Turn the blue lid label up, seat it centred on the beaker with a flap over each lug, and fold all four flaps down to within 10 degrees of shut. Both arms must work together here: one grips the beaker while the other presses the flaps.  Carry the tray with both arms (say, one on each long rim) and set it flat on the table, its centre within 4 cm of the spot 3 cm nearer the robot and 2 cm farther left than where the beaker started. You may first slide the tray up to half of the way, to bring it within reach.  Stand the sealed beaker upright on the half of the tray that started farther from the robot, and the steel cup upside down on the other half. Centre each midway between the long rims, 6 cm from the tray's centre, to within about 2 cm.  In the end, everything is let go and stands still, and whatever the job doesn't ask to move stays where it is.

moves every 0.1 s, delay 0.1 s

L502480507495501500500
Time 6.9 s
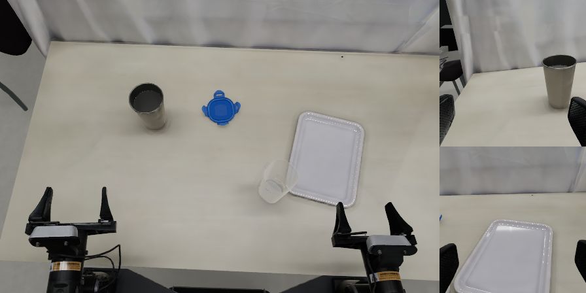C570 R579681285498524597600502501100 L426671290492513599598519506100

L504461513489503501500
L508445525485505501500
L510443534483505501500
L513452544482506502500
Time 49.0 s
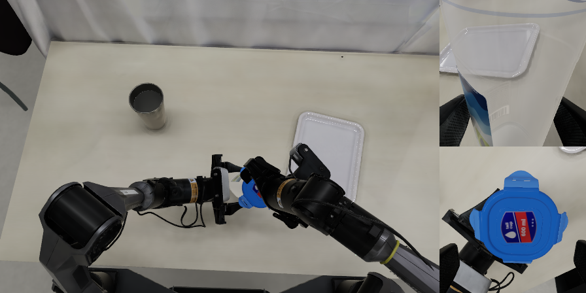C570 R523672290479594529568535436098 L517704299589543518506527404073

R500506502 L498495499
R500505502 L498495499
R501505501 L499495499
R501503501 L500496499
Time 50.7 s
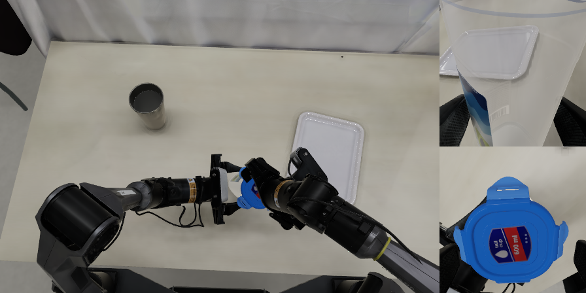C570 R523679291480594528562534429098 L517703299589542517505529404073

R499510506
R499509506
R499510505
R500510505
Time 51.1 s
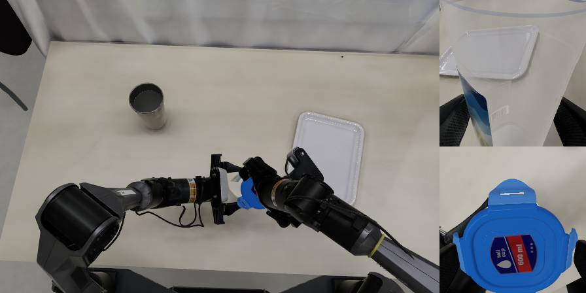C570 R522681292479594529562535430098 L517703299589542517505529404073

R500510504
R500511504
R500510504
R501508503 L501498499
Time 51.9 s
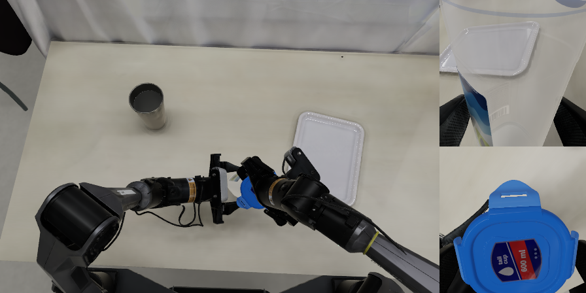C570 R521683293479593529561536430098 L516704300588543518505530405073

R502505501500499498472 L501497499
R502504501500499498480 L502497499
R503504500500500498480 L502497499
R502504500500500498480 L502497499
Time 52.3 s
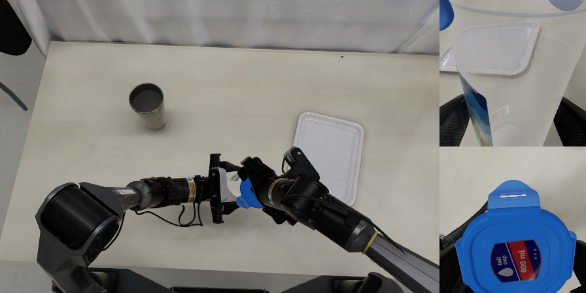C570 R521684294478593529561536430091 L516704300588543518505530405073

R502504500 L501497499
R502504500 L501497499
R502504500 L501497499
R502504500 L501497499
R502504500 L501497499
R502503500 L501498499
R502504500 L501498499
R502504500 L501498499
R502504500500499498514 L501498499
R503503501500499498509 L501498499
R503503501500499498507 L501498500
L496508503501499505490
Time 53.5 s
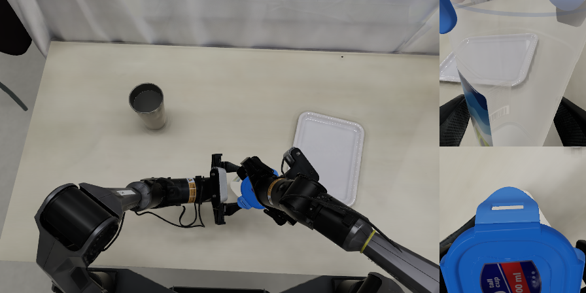C570 R522686294481594529562535430098 L518699298592536516506528404073

R499497499 L493516505501498508490
R500497499 L493516505501498508490
R501489497 L494513505501498507490
R502482496 L496510503501499505490
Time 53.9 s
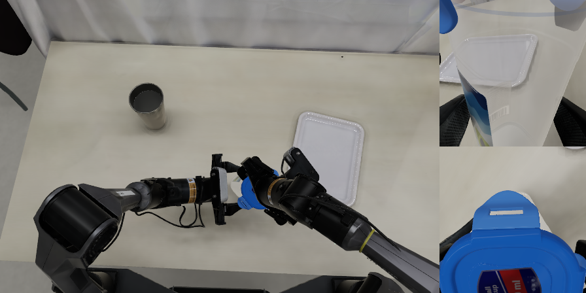C570 R522686294481594529562535430098 L517701299590540517505528404073

R502475495 L498506502
R501470494 L499503501
R501468493
R501468492501500503500
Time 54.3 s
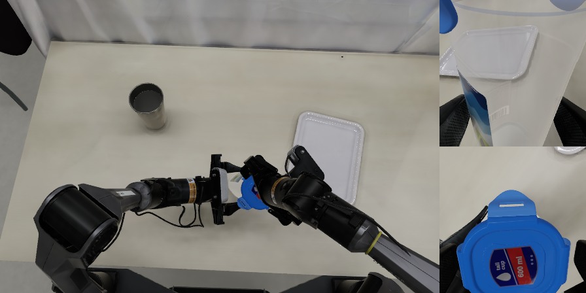C570 R524680293483594529563533429098 L516703299589542517505529405073

R500476493505479496500
R498484495510457489500
R496490497513441485500
R495491498515436483500
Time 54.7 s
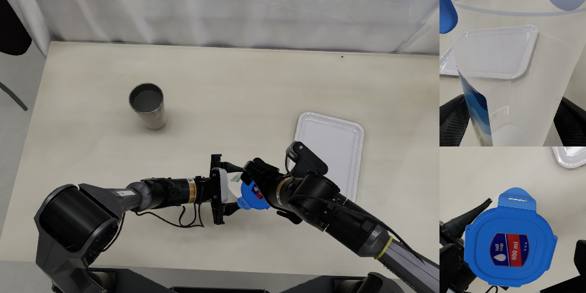C570 R526676292484594528582529450098 L516703299589542518505529404073

R495491498515435483500
R495491498515435483500
R496492498515434483500
R496492498515434483500
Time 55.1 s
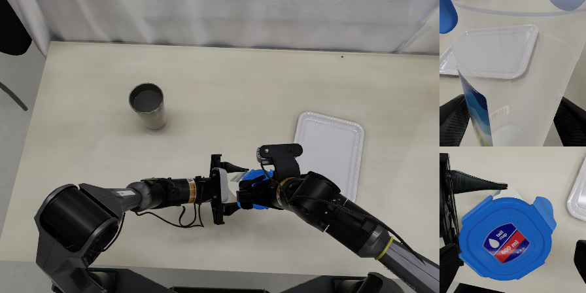C570 R526676292483594528597511522098 L516703299589542517505529404073

R495492498511456490500
R495493498506477497500
R495493499503493502500
R495493499502498503500
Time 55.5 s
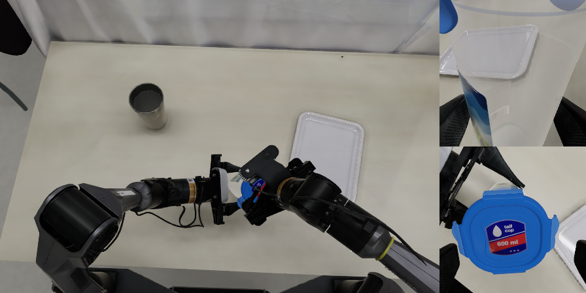C570 R526675292483594528576494564098 L516703299589542517505529404073

R495493499501499504500
R495493499501499504500
R495494499501499503500
R496495499
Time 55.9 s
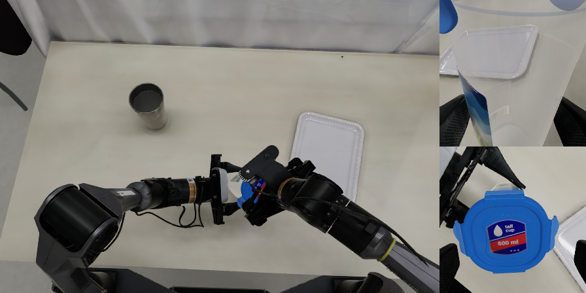C570 R525675292482594529576495565098 L516703299589542517505529404073

R497497500
R498497500
R498498500
R499498500
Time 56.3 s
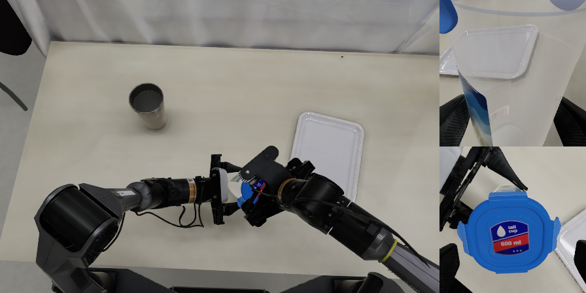C570 R525674292481594529575495565098 L516703299589542517505529404073

hold
hold
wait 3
R498504500501500501500
R496508500502499503500
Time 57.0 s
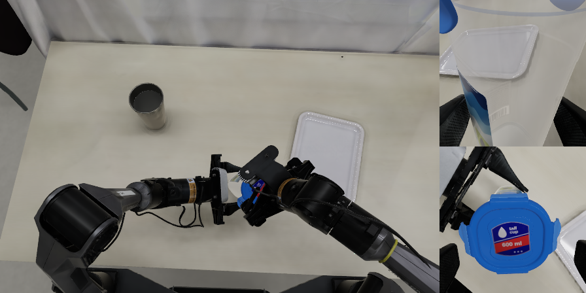C570 R524674292480594529575495566098 L516703299589542517505529404073

R495515503
R496520504
R497520505
R499517503
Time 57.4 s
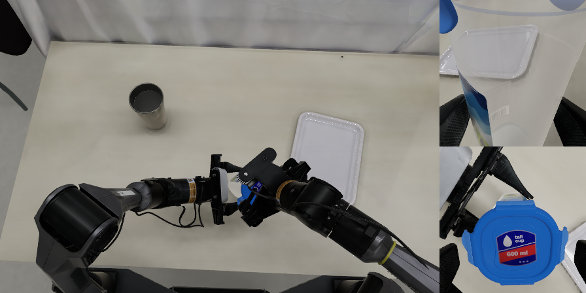C570 R522676292476592532575497567098 L516703299589542517505529404073

R499518503
R500518503498501498500
R500518503498501497500
R501517503498501497500
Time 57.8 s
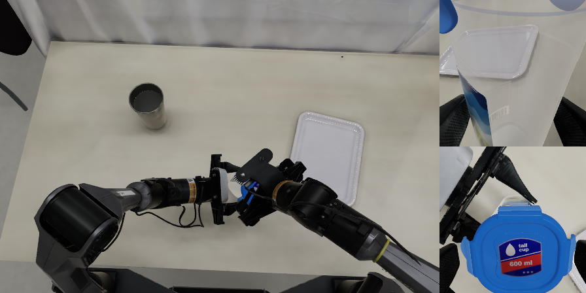C570 R521679293475592532574497567098 L516703299589542517505529404073

R502517504498501498500
R502518504498501498500
R502517503498501497500
R502515502498501497500
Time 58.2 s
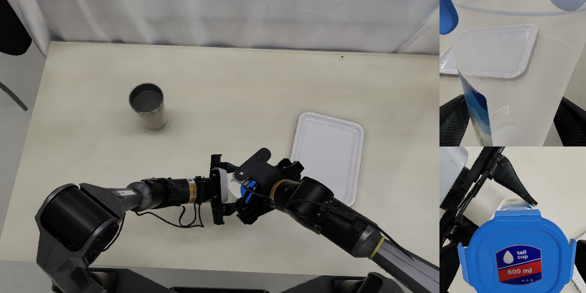C570 R520681294475591532575497567098 L516703299589543517505529404073

R503512501498501497500
R503511500498500497500
R503511500498500497500
R503511500498500497471
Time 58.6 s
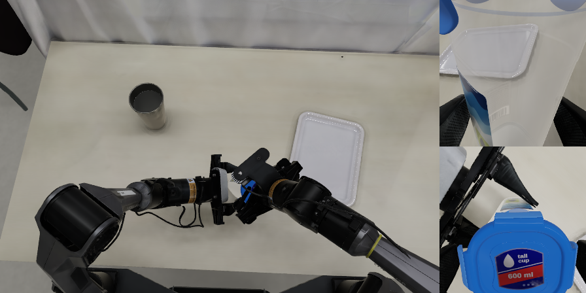C570 R520682294476592531574497567098 L516703299589543517505529404073

R503509500499501498471
R502506500499501499480
R502506499499500499480 L501498500
R502506499499500499480 L501498500
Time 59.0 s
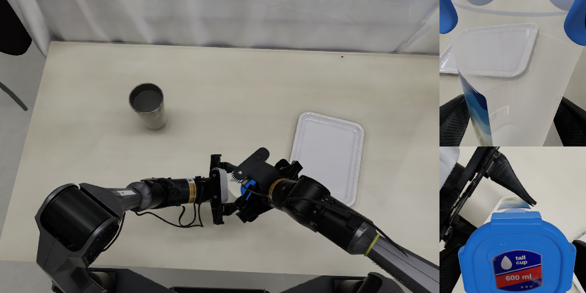C570 R521683295476592531575497566091 L516704299589543518505530405073

R502505498 L501498500
R502504498 L501497500
R502504498 L501497500
R502504498 L501497500
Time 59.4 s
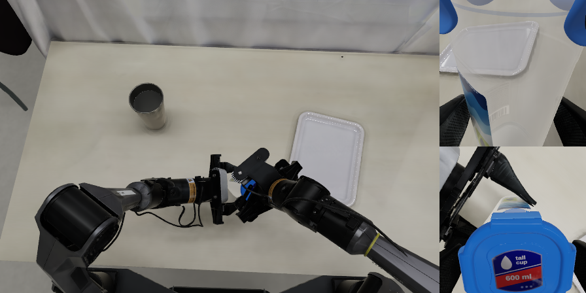C570 R520683295476592532575497566091 L516704299588544518505530405073

R502504498 L501497500
R502503498 L501497500
R502503498 L501497500
R502503498 L501498500
R502503499 L501498500
R502503499499500498514 L501498500
R502503499499500498509 L501498500
R502503498499500498507 L501498500
R500496501 L498505501
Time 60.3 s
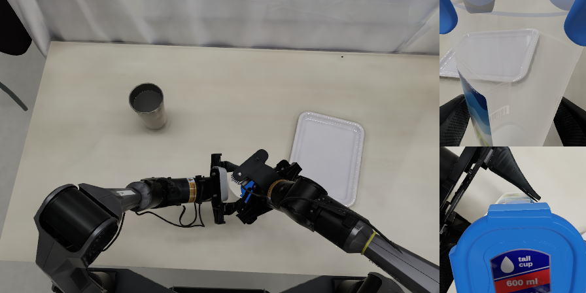C570 R522686294479593529575496566098 L517701299590539517506528404073

R498491503 L496510500502500504490
R498492503502500502500 L496510500502500504490
R499485500 L496509500501500504490
R501478497 L496509499500500504490
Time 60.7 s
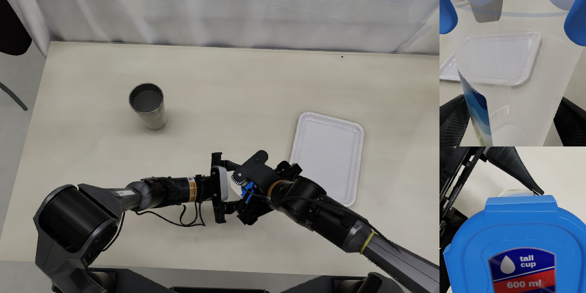C570 R522686294479593529575496566098 L517701300590539518506529405073

R503474494 L497507498
R504473492 L499504498
R504474491 L499503498
R505474492 L499502498
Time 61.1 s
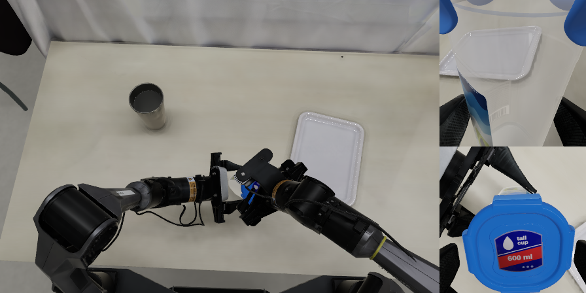C570 R523678292479593530575496566098 L517702300589542519506530405073

R503481494495521508500 L500501498
R501489496490542516500
R499494498486557521500
R499496499485562523500
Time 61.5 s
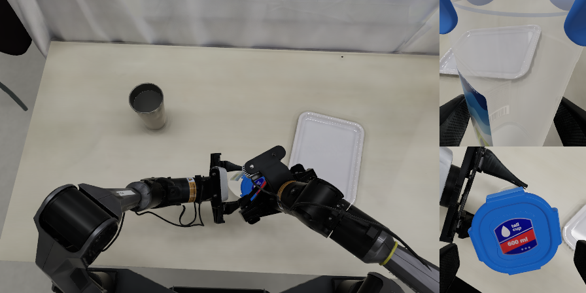C570 R524675291479593530593509536098 L516703300589542519506529405073

R499496499484563523500
R499496499484564523500
R499496499484564523500
R499496499484564523500
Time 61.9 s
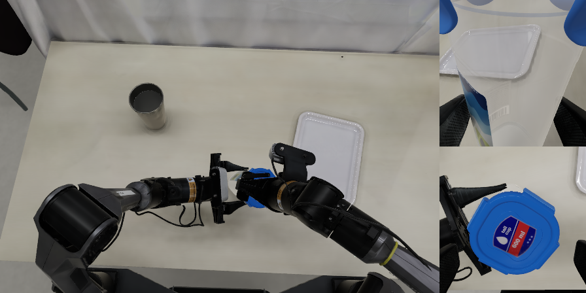C570 R524675291479593530588532464098 L516703300589542518506529405073

R499496499489544516500
R499497499494523509500
R499497499498507503500
R499497499
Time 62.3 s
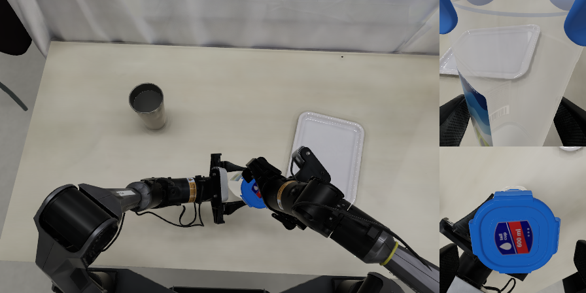C570 R524674290479593530563537431098 L516703300589542518506529405073

R499497499
R499498499
R499498499
hold
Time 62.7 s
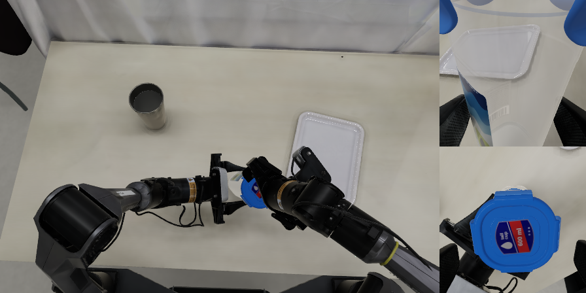C570 R524674290479593530562537431098 L516703300589542518505529405073

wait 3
R501504502500500499500
R503509504499499497500
R501515506499499497500
R499520507
R498523508
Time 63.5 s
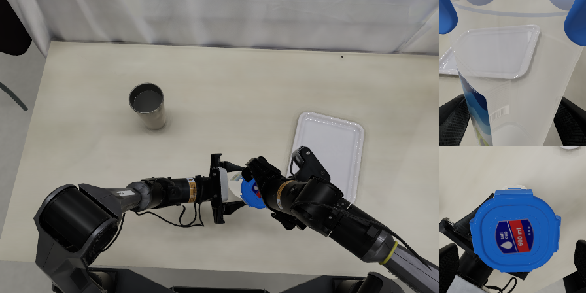C570 R523675291479593529563536431098 L516703300589542518506529405073

R498518507
R499516506
R499515506
R499516506
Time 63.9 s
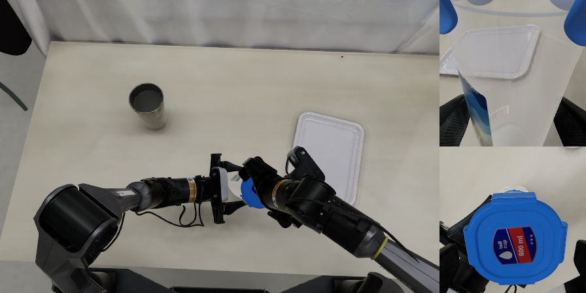C570 R522679292479593529563536431098 L516703300589542518506529405073

R500516506
R500515506
R500515506
R500514505
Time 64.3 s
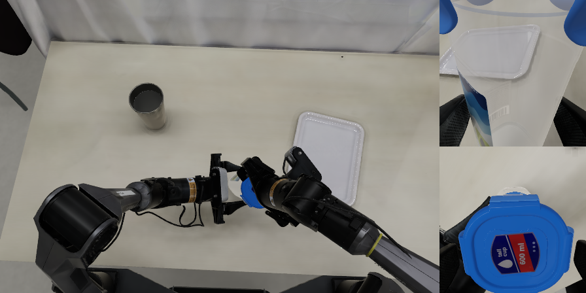C570 R521682293479593529563536431098 L516703300589542518506529405073

R501512504
R502509504
R503508504
R503508504
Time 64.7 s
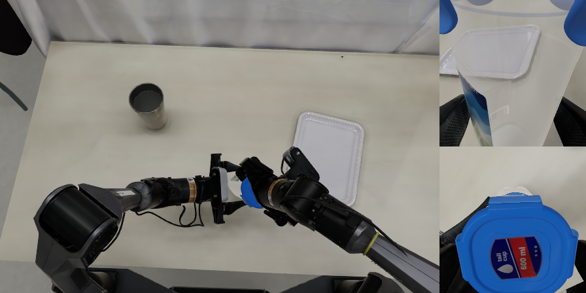C570 R521683293479593529563536431098 L516703300589542518506529405073

R502508503500500498471
R502506502500500499471
R502504502500500499479
R502504501500500499480
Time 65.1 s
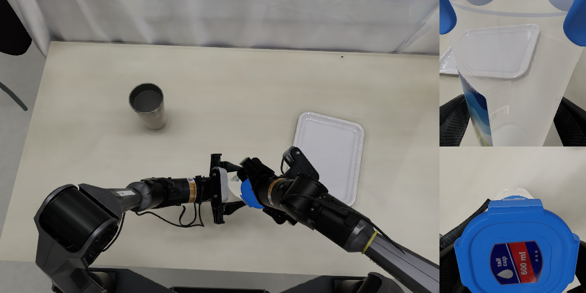C570 R521684294479593529563536431091 L516703300589543518505529405073

R502503501500500499480
R502502501
R502502501
R502502501
R502502501
R502502500
R502501500
R502501500
R502501500
R502501500500500499514
